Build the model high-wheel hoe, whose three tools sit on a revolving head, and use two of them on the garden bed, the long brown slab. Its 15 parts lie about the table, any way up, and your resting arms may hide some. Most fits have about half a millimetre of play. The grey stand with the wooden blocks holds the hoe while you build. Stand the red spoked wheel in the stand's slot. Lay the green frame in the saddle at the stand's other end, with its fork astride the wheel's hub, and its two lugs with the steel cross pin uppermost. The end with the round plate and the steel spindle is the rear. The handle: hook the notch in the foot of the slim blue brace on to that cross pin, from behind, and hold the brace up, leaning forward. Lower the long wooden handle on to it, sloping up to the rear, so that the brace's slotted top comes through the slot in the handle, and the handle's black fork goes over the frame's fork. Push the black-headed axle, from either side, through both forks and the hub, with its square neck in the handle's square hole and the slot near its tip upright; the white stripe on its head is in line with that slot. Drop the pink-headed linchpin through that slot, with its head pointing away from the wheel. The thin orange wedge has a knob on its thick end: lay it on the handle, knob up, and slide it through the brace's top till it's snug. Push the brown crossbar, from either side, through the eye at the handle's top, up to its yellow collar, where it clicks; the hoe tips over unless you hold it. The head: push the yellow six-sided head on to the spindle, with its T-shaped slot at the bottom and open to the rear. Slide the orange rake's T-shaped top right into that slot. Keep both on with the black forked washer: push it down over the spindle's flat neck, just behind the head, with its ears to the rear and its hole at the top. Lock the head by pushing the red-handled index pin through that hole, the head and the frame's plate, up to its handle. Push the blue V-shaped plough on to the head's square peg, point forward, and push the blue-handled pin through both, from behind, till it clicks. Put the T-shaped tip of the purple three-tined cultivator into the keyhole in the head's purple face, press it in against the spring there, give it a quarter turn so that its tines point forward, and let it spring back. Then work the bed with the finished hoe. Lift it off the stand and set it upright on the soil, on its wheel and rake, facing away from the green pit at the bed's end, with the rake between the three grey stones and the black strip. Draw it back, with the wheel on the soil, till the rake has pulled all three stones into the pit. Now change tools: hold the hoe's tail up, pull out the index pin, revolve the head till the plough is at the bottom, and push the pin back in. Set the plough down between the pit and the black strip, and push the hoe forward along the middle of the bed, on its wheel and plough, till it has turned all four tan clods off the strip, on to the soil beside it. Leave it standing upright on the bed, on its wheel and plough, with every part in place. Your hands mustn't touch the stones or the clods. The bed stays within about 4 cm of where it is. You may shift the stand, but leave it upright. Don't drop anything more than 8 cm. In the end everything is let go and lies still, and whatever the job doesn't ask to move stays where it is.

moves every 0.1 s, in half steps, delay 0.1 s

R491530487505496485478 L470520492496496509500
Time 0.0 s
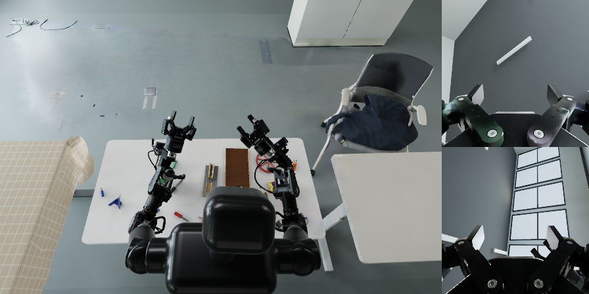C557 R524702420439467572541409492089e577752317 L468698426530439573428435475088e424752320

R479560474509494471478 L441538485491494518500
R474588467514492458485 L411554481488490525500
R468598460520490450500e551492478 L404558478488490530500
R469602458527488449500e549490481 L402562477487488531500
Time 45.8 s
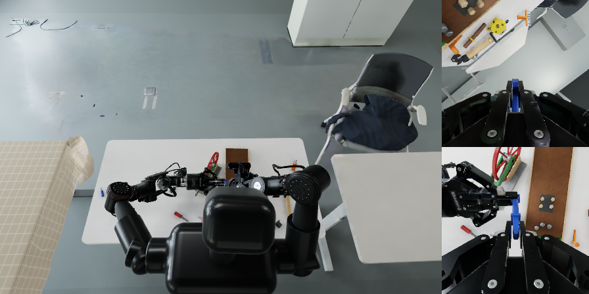C557 R509755362480589541402482491013e559647318 L510767375598517511503434575010e409718337

R500500500500500500495
R500500500500500500495
R500500500500500500495
R500500500500500500495
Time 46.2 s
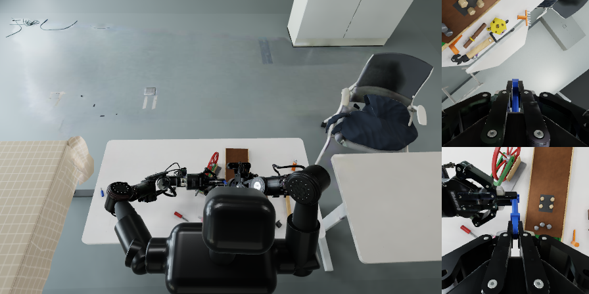C557 R509755362480589541402483491009e559647318 L510766375598517511503434575010e408718337

R500500500500500500505
hold
hold
hold
R500500500500500500490 L500500500500500500514
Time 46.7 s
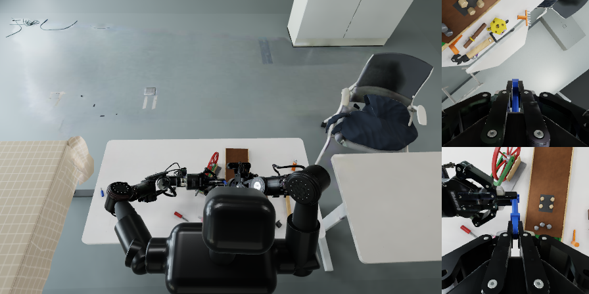C557 R509755362480589541402483491009e559647318 L510767375598517511503434575010e408718337

L500500500500500500509
L500500500500500500506
hold
hold
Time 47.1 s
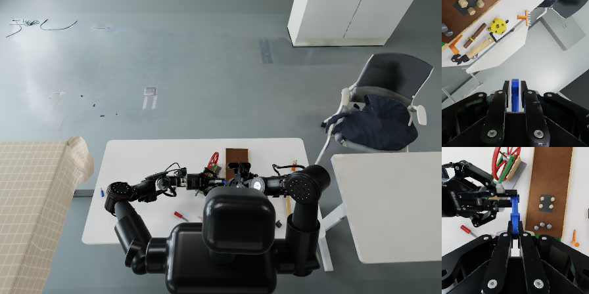C557 R509755362480589541402483491009e560647318 L510767375598517511503434575019e408718337

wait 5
R527500500
R554500499
R548488507494512513493
R526472515491524527493
R504462524488536539493
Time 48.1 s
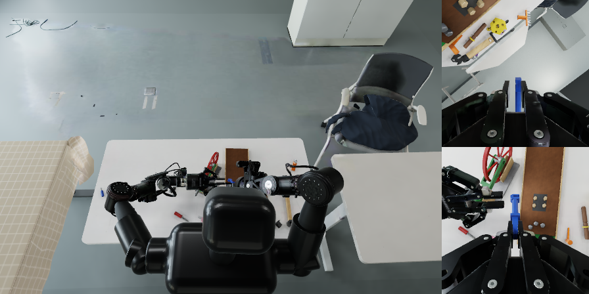C557 R517753364477588541403476497009e569647316 L510767375598517511503434575019e408718337

R489458528484542543493
R483454532481544544493 Le493512492
R481452531481544544493 Le493512492
R483452532479542543493
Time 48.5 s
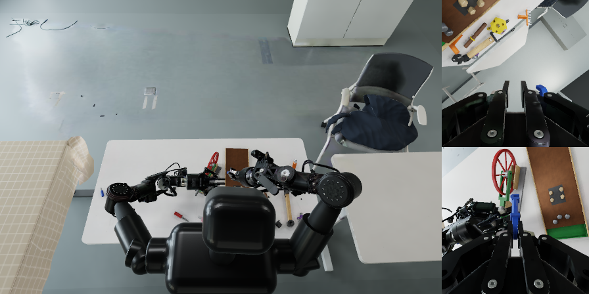C557 R514743370463584539419450530009e581650315 L510766375598517511503434575019e408719336

R483454532477542542493
R483454530474542541493
R483454530473542538493
R484452532472542540493
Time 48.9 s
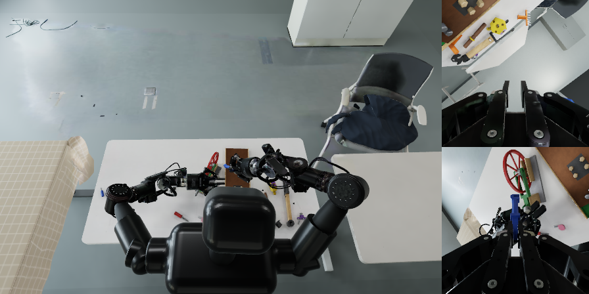C557 R511733376450578538452438562009e587653315 L510766375598517511503434575019e408719336

R483454530470540539493
R485454531468538538493e506508505 Le495510493
R483454532467538540493 Le495512493
R486454533467536540493 L472494498
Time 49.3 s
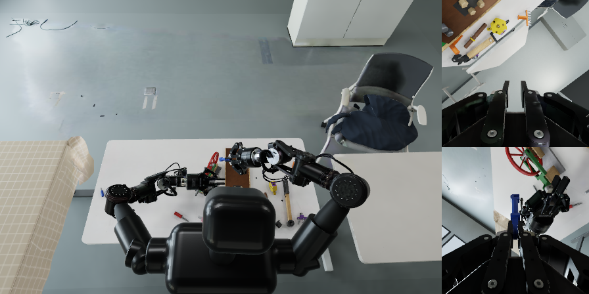C557 R507723383439570537491448585009e590655316 L510767375598517511503434575019e407720335

R485454531465534541493 L447490494
R486454533463532540493 L442470505508488493500
R484454532463530540493 L449452513513476486500
R485456531465528541493 L467428526518464477500
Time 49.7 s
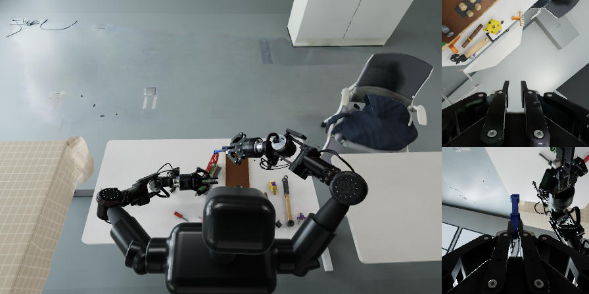C557 R504713389429560536526476593009e592658319 L501762375598513517497431572019e401719330

R486460529467526540493 L482412533524454469500
R495506520482516523493 L490406531527452467500e478538454
R499550506496504505493 L491408529525454467500e492550461
R501560498 L491416527521460470500
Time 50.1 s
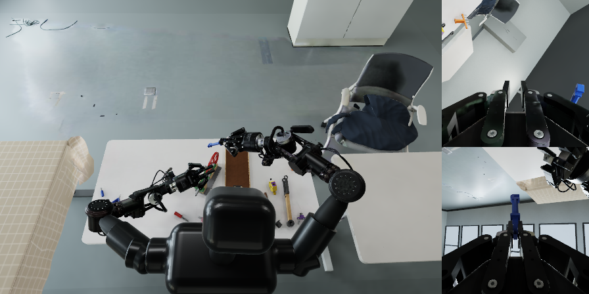C557 R502710394422550537542499591009e593662322 L497743383586488549461423550019e395723321

R501548498e508524515 L494428522519464474500
R500526500e509518509 L497446516514472480500e522558482
R500506500 L500460509511482483500e521558479
L499482506505490489500
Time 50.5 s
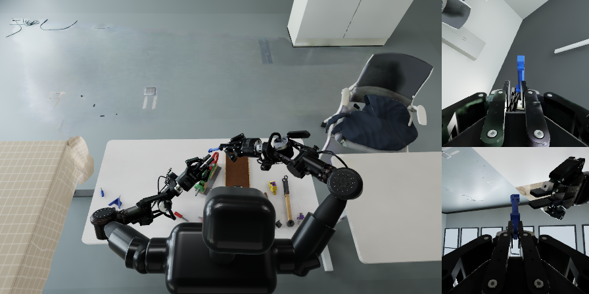C557 R502718394422551536542500591009e594666324 L495729388569467564439426528019e397732317

L502496501
hold
hold
hold
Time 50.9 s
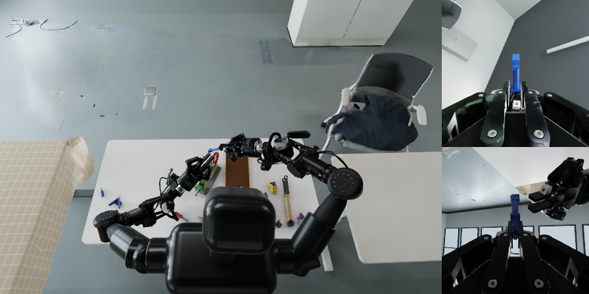C557 R502718394422551536542500591009e594666324 L495728389566464566436427525019e398736316

R500500500512496493493
R500500500527494486493
R498496499536490482493
R498498499539488479493 Le504524478
R498498499547486476493 Le507532472
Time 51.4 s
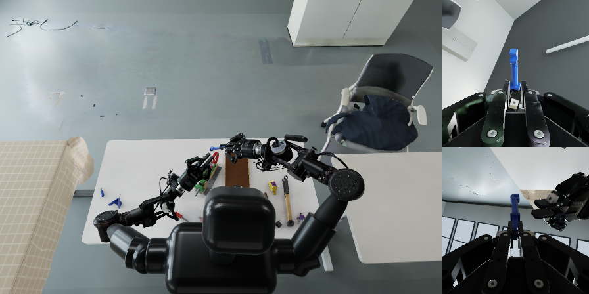C557 R502718394426552543536477590009e594664323 L495728389566464566436427525019e399736315

R499498497552482474493 L497502501
R497496496553478472493
R499498497556476472493
R497498496555474473493 Le508522479
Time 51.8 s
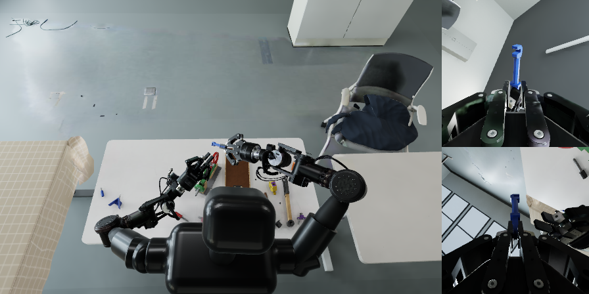C557 R502716395429547553515437576009e593661321 L495728389566464566436428525019e400740312

R497502496553474472493 Le510526476
R497500496553472472493
R497500496552468472493
R499502497550468471493
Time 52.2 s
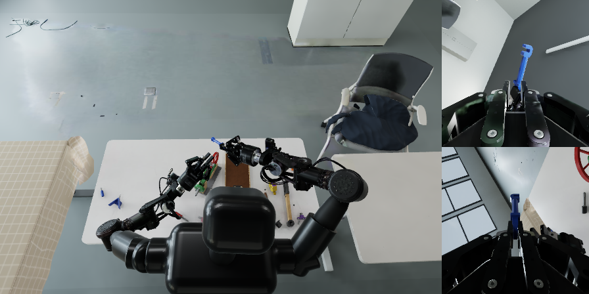C557 R501716394427539555485411544009e592660320 L495727389566464566436428525019e401743309

R500500500550468471493 Le506512487
R498500499548466470493 Le507514486
R500500500546464469493
R500500500545464466493
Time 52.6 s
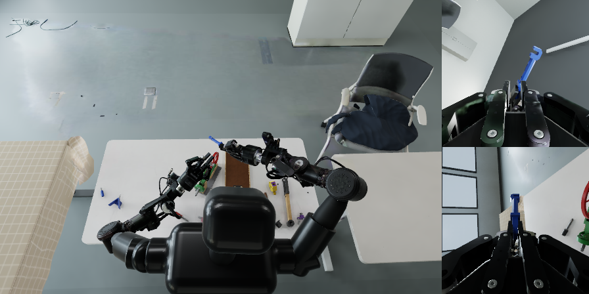C557 R501716392421537550458409501009e590659321 L495727389566464566436428525019e402745308

R501500503544466464493
R499498502542464463493
R501498503541464462493
R501498503541466457493 Le504510491
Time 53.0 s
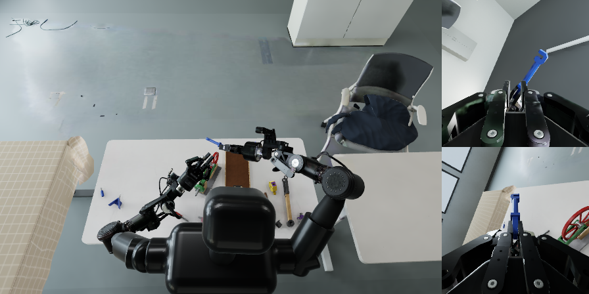C557 R501717391420544541441430460009e587657321 L495728389566464566436428525019e402745308

R499498502539466457493 Le505510489
R499496502537466456493
R501498503536470453493
R499496502533476456493
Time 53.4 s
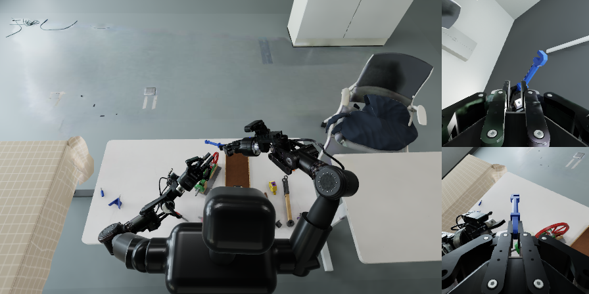C557 R501719391427559535438466429009e581654321 L495728389566464566436428525019e402746307

R500496500528478460493e472482489
R502496501524482465493e476486490
R497496501522486468493
R497496501518490471493 L493500501506502501500
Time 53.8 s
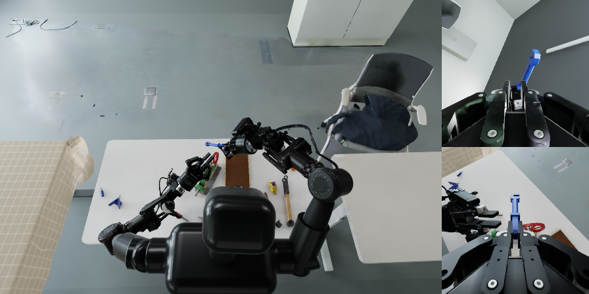C557 R502720391440571538445499416009e574650318 L495728389566464566436428525019e402746307

R500498500517492475493 L487500500514504502500
R503498504515492478493 L487496514522504504500
R502498501512494479493 L492488525530506503500e527512522
R502498501508498488493 L496486527528506502500e533518523
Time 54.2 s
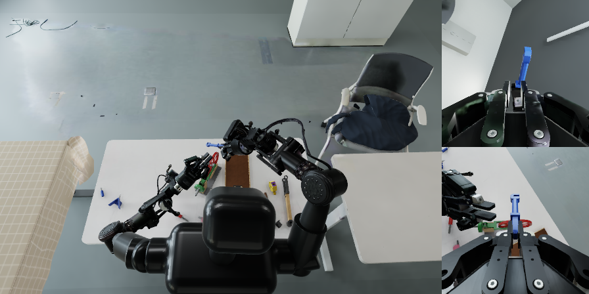C557 R503720391451576543452517414009e569647316 L494727390570457558438423518019e403746308

Re508502502 L497490525521504502500
Re513506506 L498492514511500501500
L499494506
hold
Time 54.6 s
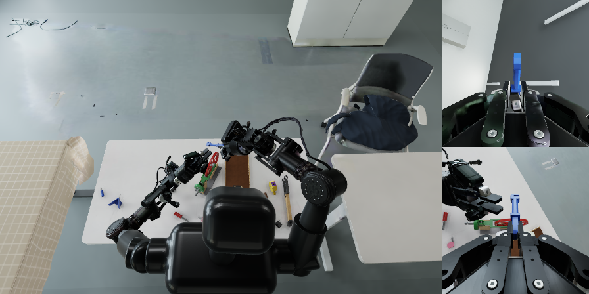C557 R503720391453576544454521414009e569647316 L493725393571452550440421509019e408748312

hold
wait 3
L509494509
L516488517499498502500
L512488512
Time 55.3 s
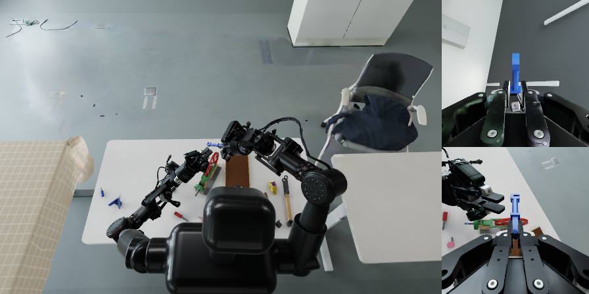C557 R503720391453576544453521414009e569647316 L494725394571452551440421509019e409748313

L512488508
L515490510e518510504
L516490508e518510504
L507496503
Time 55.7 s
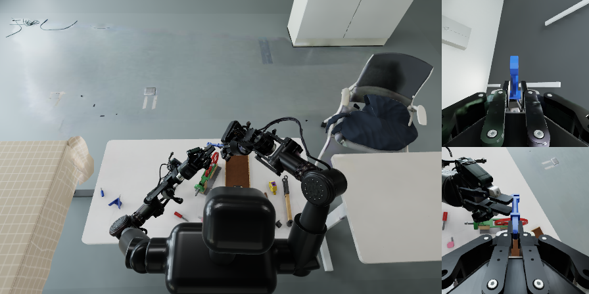C557 R503720391453576545453521414009e569647316 L497723396571452551440420509019e411748315

L506496505
L510494507
L512492508
L510494507
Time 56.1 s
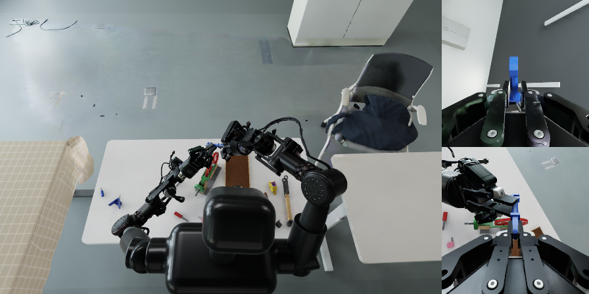C557 R503720391453576545453521414009e569647316 L499721398571452551440421509019e412749316

L509496504
L505500503
hold
hold
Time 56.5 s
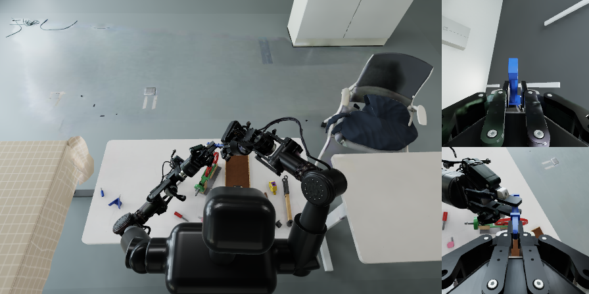C557 R503720391453576545453521414009e569647316 L500720399571452552440421509019e413749317

hold
L503500499500500500495
L501500498500500500495
L501500498500500500492
L500500500500500500493
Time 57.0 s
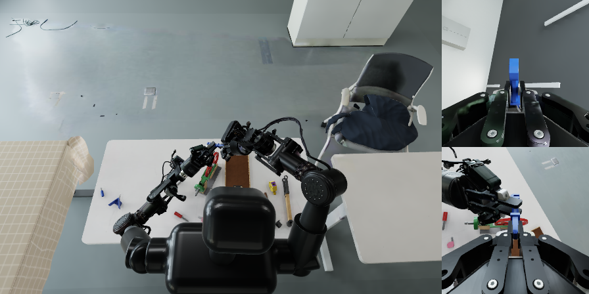C557 R503720391453576544453521414009e569647316 L500721399571452552440421509014e413749317

L500498500500500500494
L500498500502500501495
L500498500502500501495
L498498499500500500495
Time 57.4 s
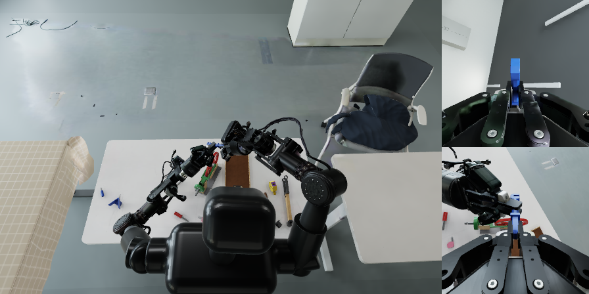C557 R503720391453576545453521414009e569647316 L500721399571452552440420509011e413749317

L498498499500500500505
hold
hold
hold
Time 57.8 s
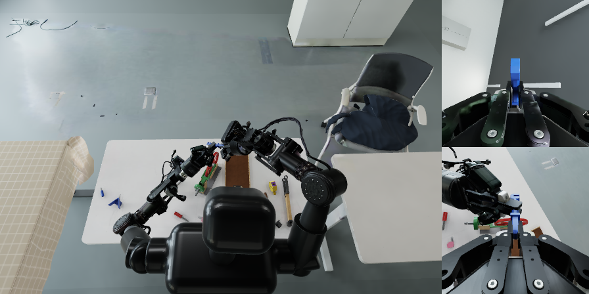C557 R503720391453576545453521414009e569647316 L500721399571452552440420509011e413749317

R500500500500500500514 L498498499500500500490
R500500500500500500509
R500500500500500500506
hold
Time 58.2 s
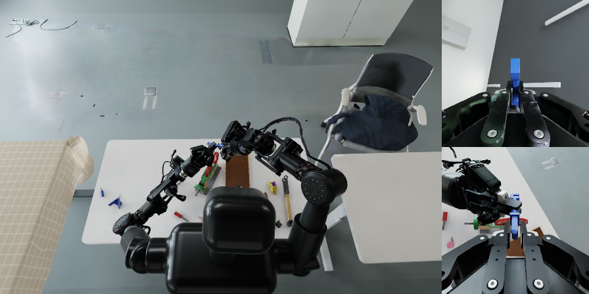C557 R503720391453576545453521414017e569647315 L500720398571452551440420509011e413749317

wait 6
R513478486
R526456475
R549466486500510509500
R568490497499520515500
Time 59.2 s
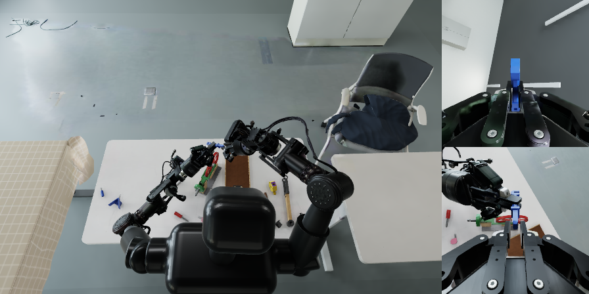C557 R507715388453576545452520415017e573646312 L500720398571452551440420509011e413749317

R587524513496530522500e588526489
R591542524497536530500e594540499
R596558526493540532500 L463492498490496497490
R596558526494538530500 L427484494480494495490
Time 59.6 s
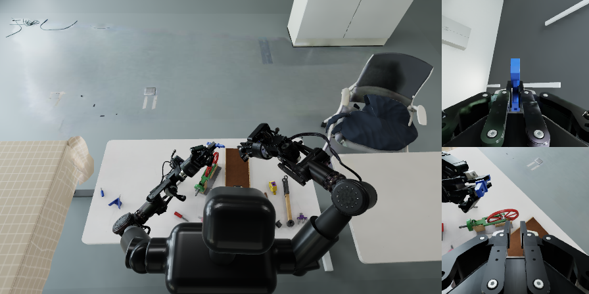C557 R524720392451568555431508428017e590650309 L499720398571453553440421510011e411748316

R598556527495538529500 L401488488470490494490
R598558527494540530500 L390496484461488492490
R597558529494540530500 L392512481452486493490
R600560528494540530500 L394526480444484491490
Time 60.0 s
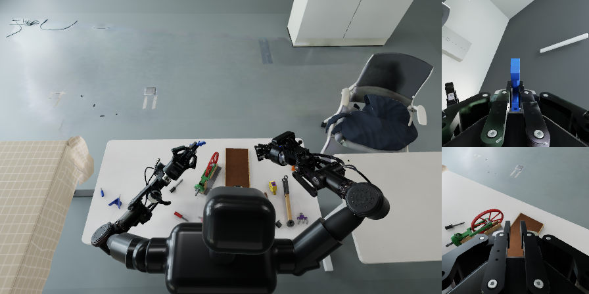C557 R544730399454559567414489450017e602659308 L478718397563464569433430525011e397741304

R600558528494540530500 L419548474441484489490
R601558529494538530500 L442566474438484490490
R592554527494534526500 L476586477439484488490
R586550524496534522500 L500598478441484489490
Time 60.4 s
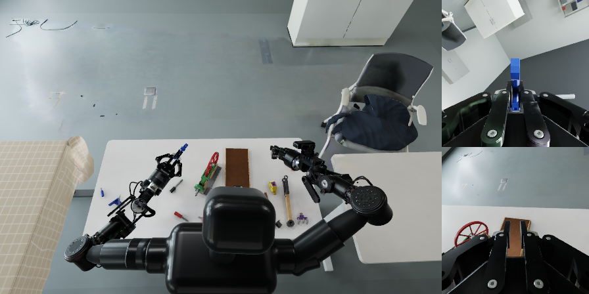C557 R564741406461552576409467476017e609668309 L462730394551495586423453543011e386730291

R563536517498526517500 L527602480448486488490
R545528513498518513500 L544600483454486489490
R522510509498508508500 L561596485460490487490
R508502502 L566590488464492487490
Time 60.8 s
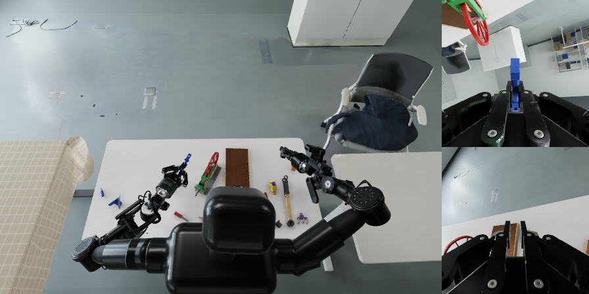C557 R575748410469549581410456492017e611673311 L466753390541526587415476547011e391736292

L567588490468492489490
L569582491473492491490e576572517
L559564493481494493490e567558508
L532528498491498496490
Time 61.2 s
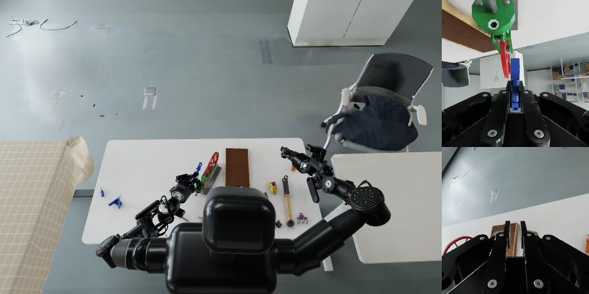C557 R576748410469550581411456493017e611674311 L478771388538543582411492545011e402750296

L511506501
L504498502
L502498501
hold
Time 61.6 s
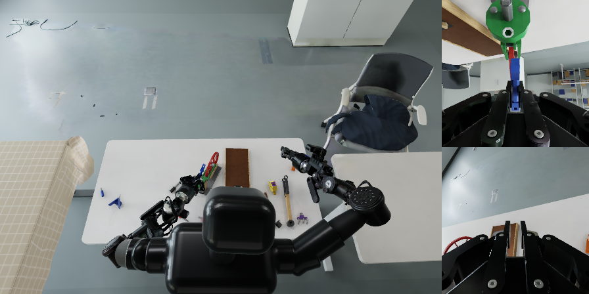C557 R576748410469549581411456493017e611674311 L481773388538544581411494545011e407753298

hold
R499500502 L502470523
R499500502503500499500 L501444543
L503414563
R498504499 L505406571
L509454537502498496490
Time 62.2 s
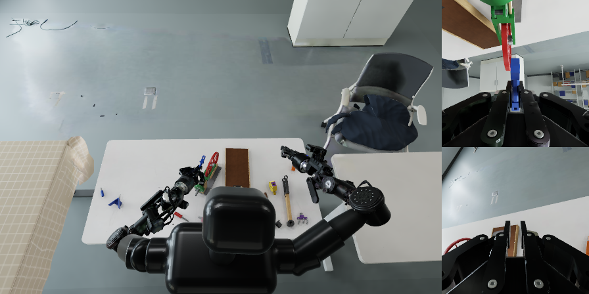C557 R576747410469548582411456492017e611674311 L482763397538546580411495545011e409752305

L508510497
L510564461e483502472
L510580443e480506455
L499576446496500503490
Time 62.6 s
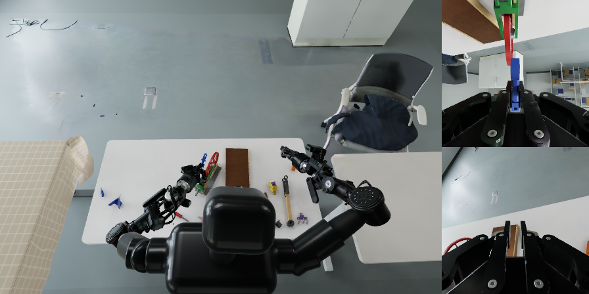C557 R576748410469548582411456492017e611674311 L483765396538544582410495544011e408750308

L502562454
L505546485
L509542504
L507520508e518516491
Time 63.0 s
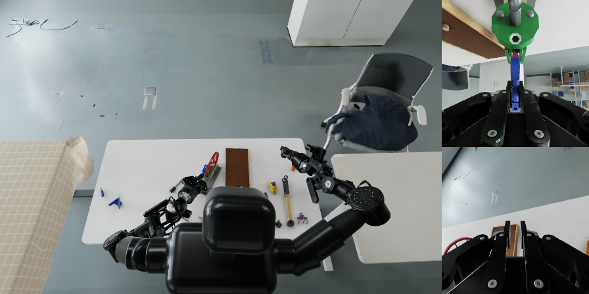C557 R576748410469549582411456492017e611674311 L484777389537545581410495544011e406752301

L505504503e514512489
hold
hold
hold
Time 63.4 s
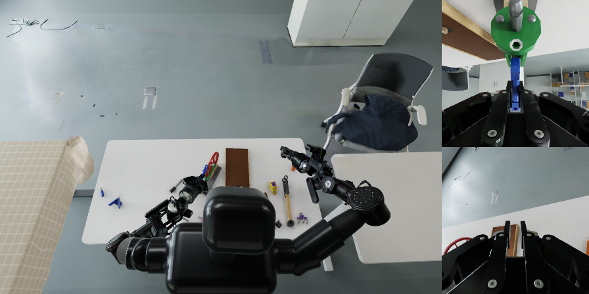C557 R576748410469549582411456492017e611674311 L484779390537545581410495544010e408753301

Le486484520
Le474466541
hold
L496498503
hold
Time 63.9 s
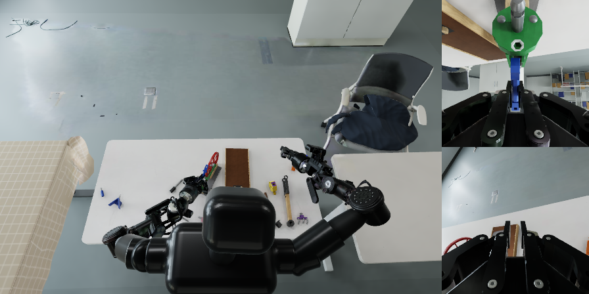C557 R576748410469549582411456492017e611674311 L485779390538545581410496544010e405749305

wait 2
L500502504
L502504510
L501502507e511512492
Le510512489
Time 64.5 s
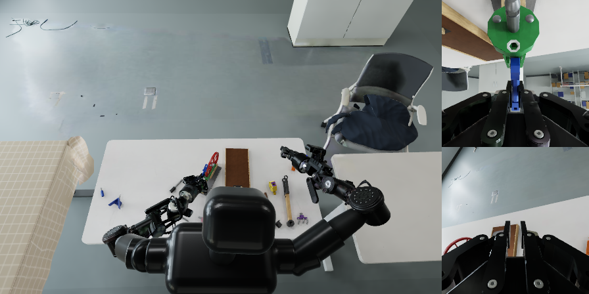C557 R576748410469549582411456492017e611674311 L484779391537545581410495544010e405749305

L503504499495508487490
L506506501490518475490
L493508505485518475490
L492504507487518476490
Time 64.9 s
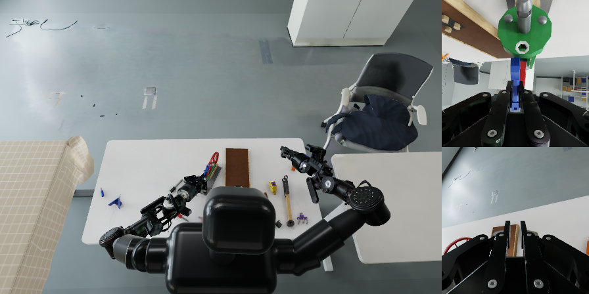C557 R576748410469549582411456492017e611674311 L486780391550544574415509552011e403748304

L493502510495510487490
L491506509
L498502504
L496502503
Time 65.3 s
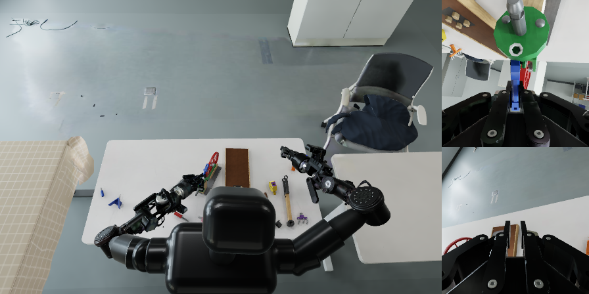C557 R576748410469549582411456492017e611674311 L486780392559542569420518557011e400745304

L496502503
L496502503
L496502503503494508490
L496504503506488516490
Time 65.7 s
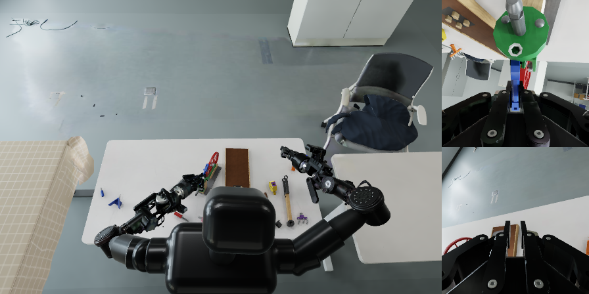C557 R576748410469549582411456492017e611674311 L485780392558542570419517556011e401746304

L505502498509486518490
L505502498510484520490
L505502498508486520490
L507502499508488515490
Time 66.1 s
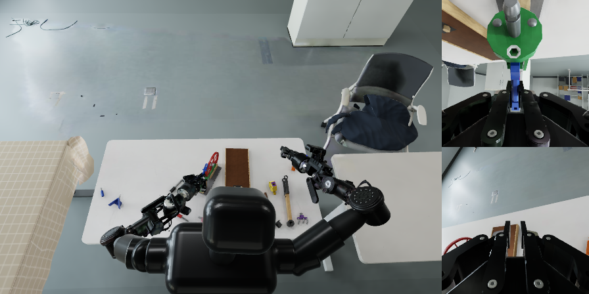C557 R576748410469549582411456492017e611674311 L484781393543545578412501547010e405749304

L509502500505494507490e530528484
L506504501e523524480
L503510504
L503508504
